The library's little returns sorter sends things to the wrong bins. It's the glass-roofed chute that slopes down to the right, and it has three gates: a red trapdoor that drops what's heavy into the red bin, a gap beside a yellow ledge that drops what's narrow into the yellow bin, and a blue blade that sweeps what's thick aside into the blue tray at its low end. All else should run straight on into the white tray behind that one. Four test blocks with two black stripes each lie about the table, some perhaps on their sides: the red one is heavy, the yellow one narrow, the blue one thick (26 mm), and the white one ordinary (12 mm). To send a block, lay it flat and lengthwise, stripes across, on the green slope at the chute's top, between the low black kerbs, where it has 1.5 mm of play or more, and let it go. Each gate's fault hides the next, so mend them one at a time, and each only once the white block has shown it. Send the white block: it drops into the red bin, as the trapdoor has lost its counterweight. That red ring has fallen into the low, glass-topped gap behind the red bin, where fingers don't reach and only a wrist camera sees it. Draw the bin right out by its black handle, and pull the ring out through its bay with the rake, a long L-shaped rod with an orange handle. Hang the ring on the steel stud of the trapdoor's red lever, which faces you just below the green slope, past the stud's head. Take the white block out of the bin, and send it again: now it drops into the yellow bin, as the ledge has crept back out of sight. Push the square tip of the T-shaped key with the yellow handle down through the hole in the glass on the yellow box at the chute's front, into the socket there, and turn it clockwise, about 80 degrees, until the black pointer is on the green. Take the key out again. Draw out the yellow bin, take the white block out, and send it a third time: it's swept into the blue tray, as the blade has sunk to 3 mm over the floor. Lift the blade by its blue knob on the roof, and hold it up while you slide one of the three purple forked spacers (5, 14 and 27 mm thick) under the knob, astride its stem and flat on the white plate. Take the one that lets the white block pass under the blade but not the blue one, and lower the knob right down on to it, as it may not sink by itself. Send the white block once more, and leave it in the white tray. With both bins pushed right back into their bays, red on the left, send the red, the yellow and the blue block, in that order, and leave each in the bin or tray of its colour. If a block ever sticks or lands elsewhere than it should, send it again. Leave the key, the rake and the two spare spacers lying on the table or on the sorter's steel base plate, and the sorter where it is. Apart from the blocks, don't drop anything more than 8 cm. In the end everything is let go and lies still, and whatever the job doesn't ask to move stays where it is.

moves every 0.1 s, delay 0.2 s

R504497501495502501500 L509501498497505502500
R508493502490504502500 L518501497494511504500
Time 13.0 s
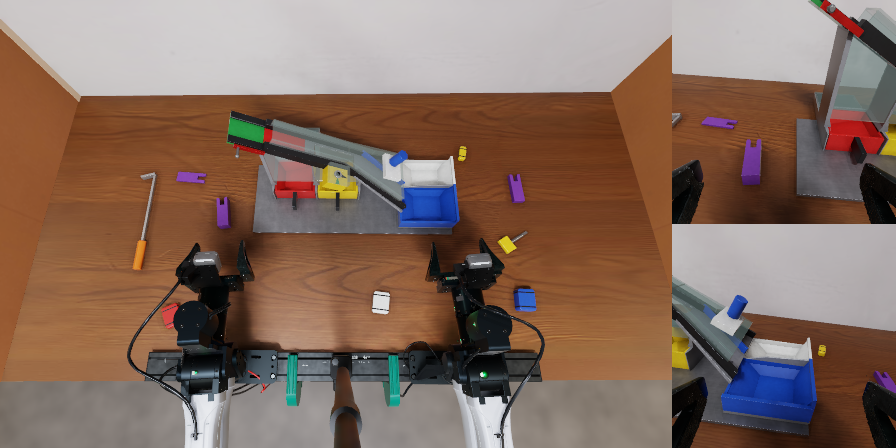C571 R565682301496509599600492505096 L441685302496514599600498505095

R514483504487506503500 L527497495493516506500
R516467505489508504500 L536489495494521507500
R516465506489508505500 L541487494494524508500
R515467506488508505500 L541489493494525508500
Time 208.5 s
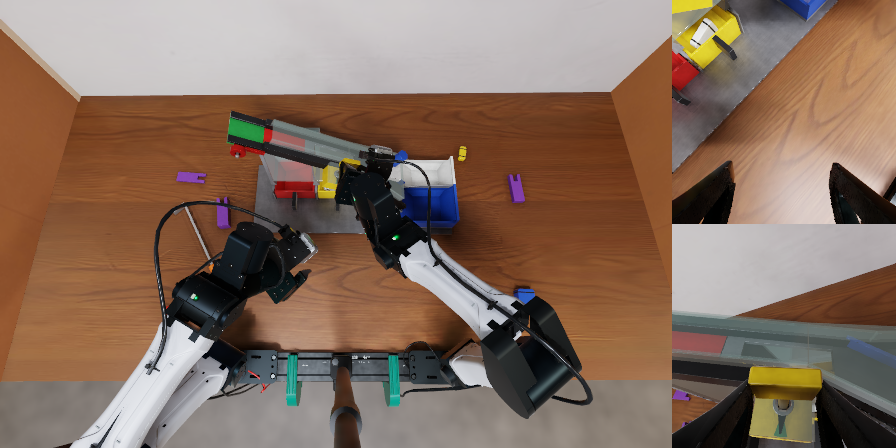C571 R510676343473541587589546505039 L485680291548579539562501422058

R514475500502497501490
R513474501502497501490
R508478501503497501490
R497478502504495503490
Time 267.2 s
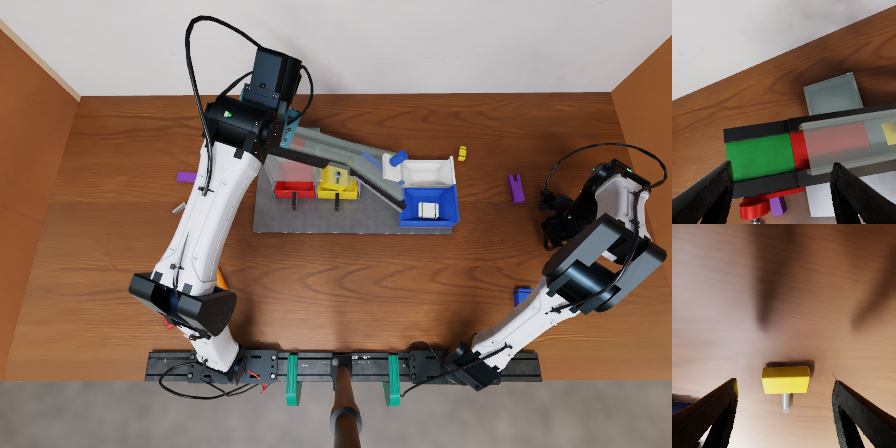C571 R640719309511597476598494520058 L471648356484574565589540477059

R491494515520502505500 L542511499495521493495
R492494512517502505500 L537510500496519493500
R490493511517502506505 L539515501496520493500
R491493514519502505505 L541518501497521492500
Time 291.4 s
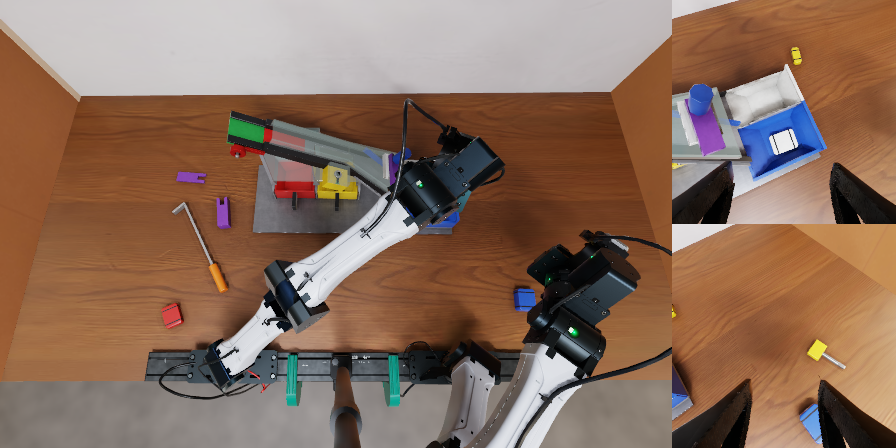C571 R612669290552563558574501433041 L557666329530577556591495458059

R498502501498497501500 L496533507501486505500
R497502501498497501500 L498539507501488505500
R497502501498498501500 L499544508502488505500
R498501501 L500550508501488505500
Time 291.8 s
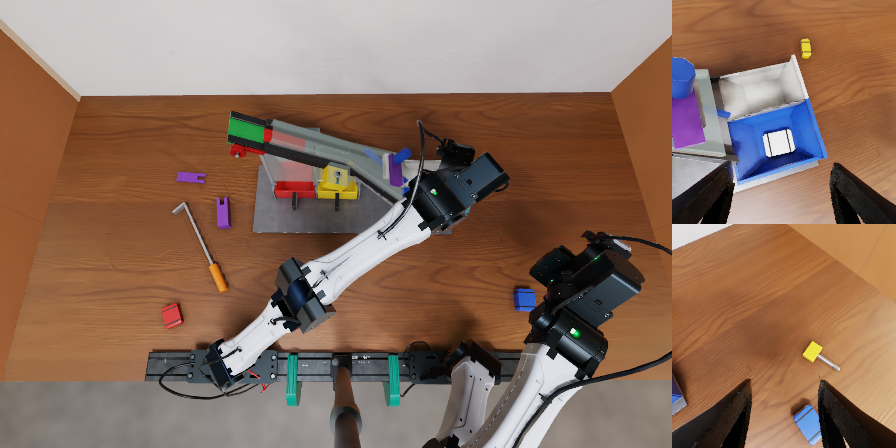C571 R613669290552563558575499434041 L560674330525578557595493469059

R498501501 L497542506501490506500
R498500501 L497544507501490506500
R499501501 L497543508502490505500
L498546508502490506500
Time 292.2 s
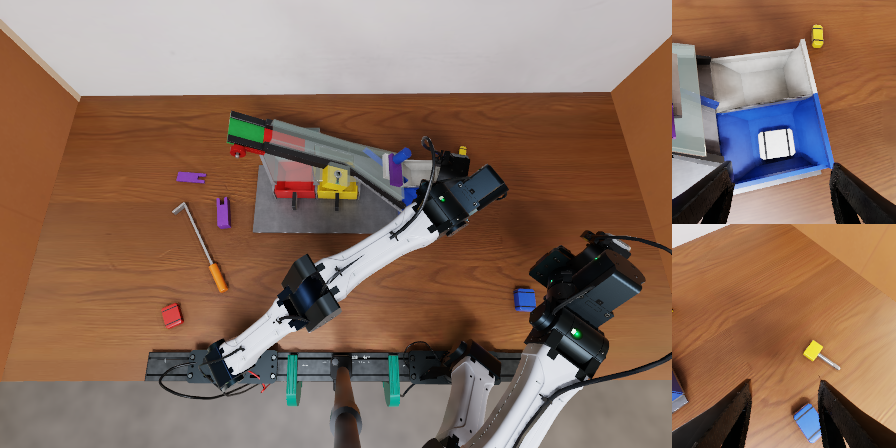C571 R613669290551563558575499434041 L562687331520580557597492477059

L496544506501491507500
L496538506502492506500
L497525507504493504500
L498515508505494502500
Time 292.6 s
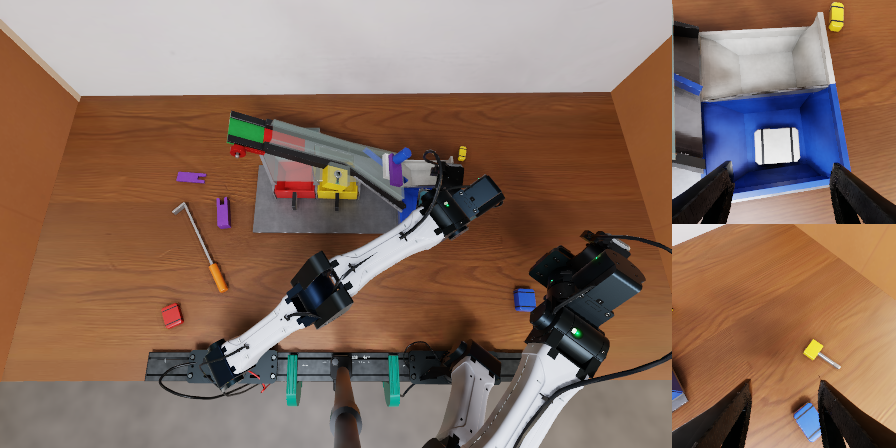C571 R613669290551564558576499434041 L563700331514582556599494484059

L497514507505495503500
L496516506504496504500
L496517506504496505500
L496517506504496505500
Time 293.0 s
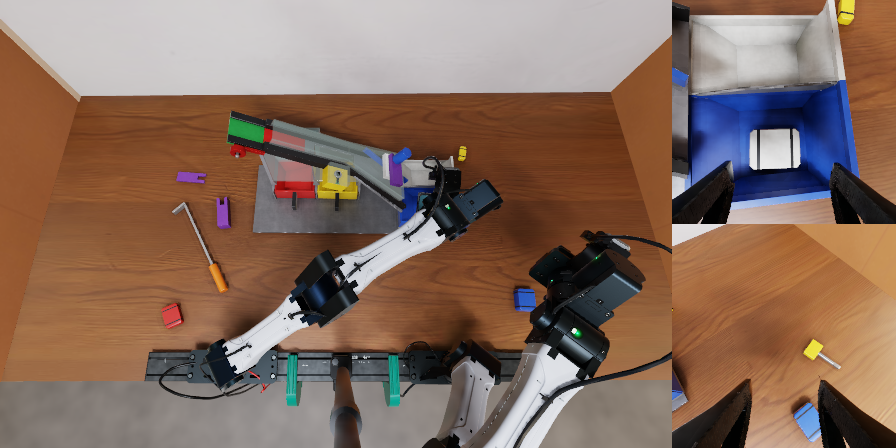C571 R613669290551564558576499434041 L564704332513582556599493488059

L497515506504496504500
L497512506504496504500
L497507506505497503500
L496505505505497504500
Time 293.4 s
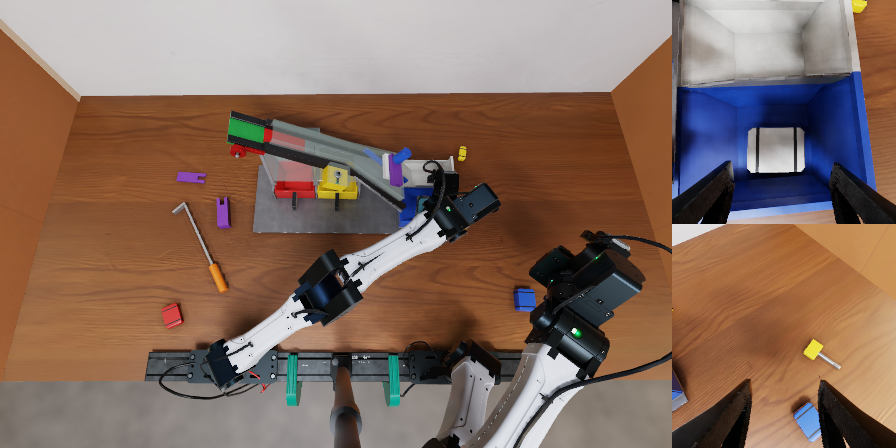C571 R613669290551564558576499434041 L564709332511582556599494490059

L494504505505497504500
L494504505505498504500
L493505505504498505500
L492505504504498505500
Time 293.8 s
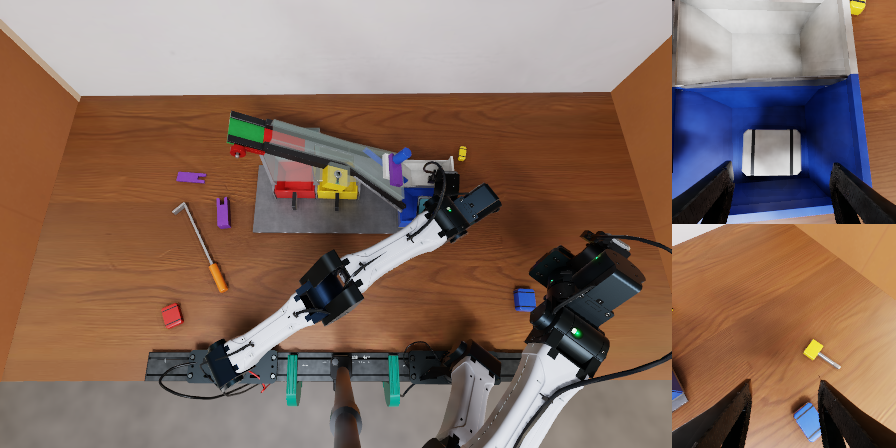C571 R613669290551564558576499434041 L565709333511582556599493490059

L493505503503498505500
L494506502502499504500
L497504501
L498504500
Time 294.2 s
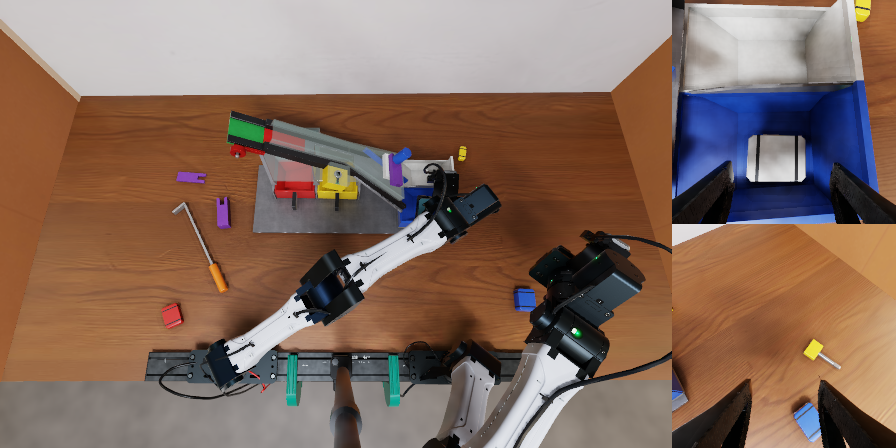C571 R612669290551564558576499435041 L564709334509580559600495492059

hold
hold
L501502499
L501502500
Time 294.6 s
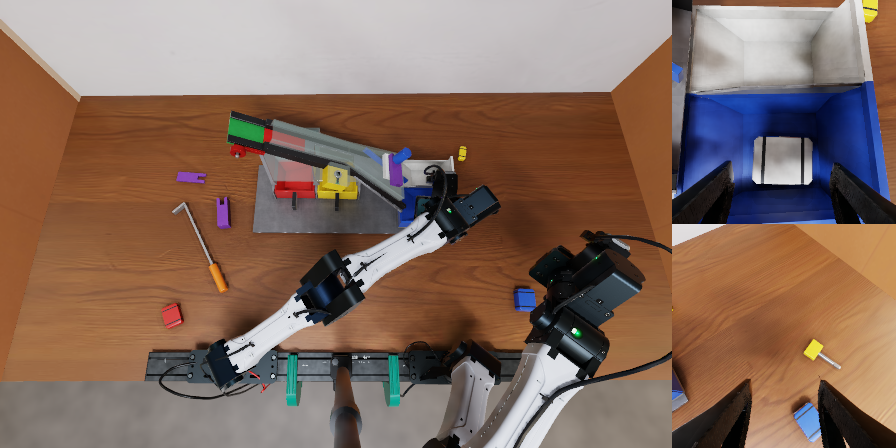C571 R612669290551564558576499435041 L563710334507580560600497493059

L501502500
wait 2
L501498500
L501498500
L501498500
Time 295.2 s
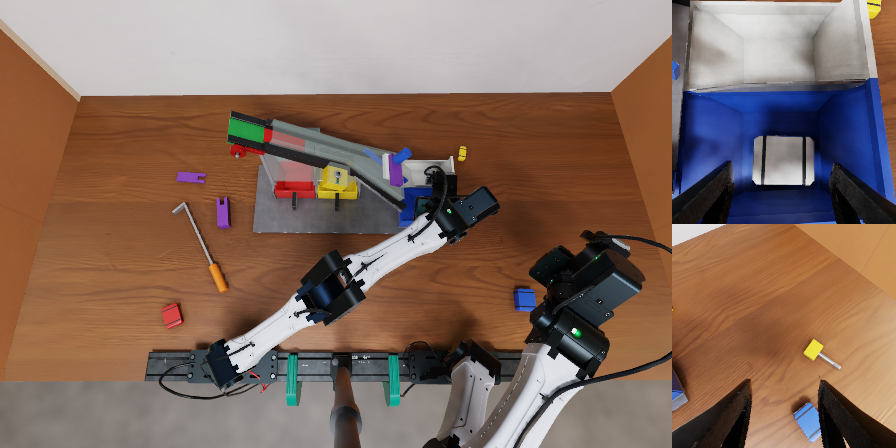C571 R612669290551564558576499435041 L563711334506580559600498492059

L501503502503500500500
L501508504505501501500
L497510502505501504500
L495504502504500504505
L497499504504500502505
L497500505503499501500
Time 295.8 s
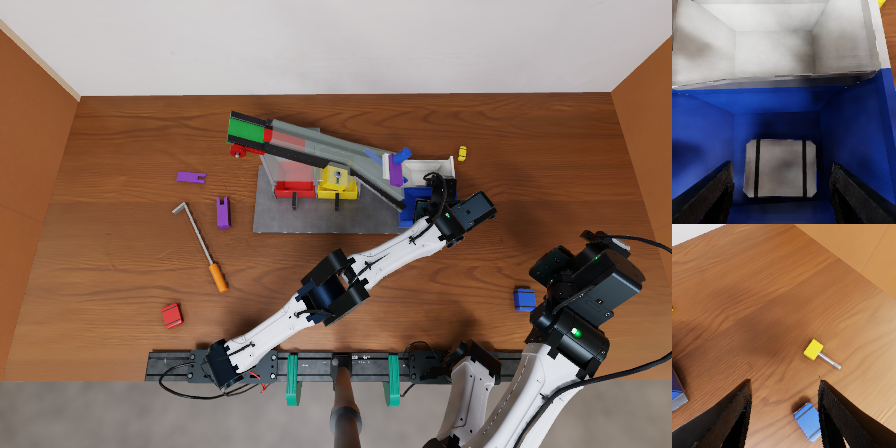C571 R612669290551564558576499435041 L564715334506579561600499491060

L496503504
L497504504
L496505504
L495506503
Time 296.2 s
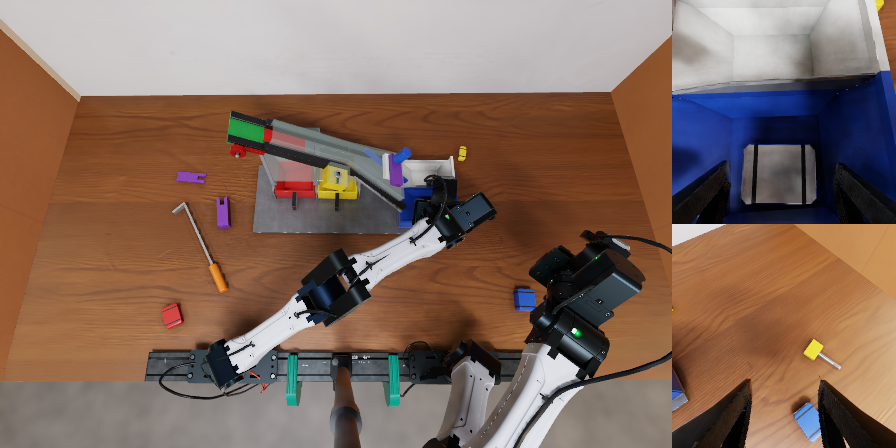C571 R612669290551564558576499435041 L564716335507577563600499491063

L495506503
L494505503
L494505503
L495504503
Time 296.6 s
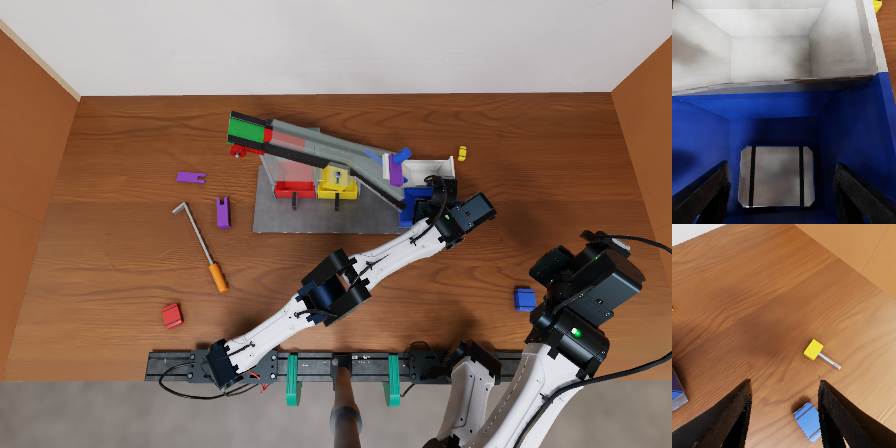C571 R612669290551564558576499435041 L564716335507577563600499491063

L495504503
L495503503
L496502502
L497501501
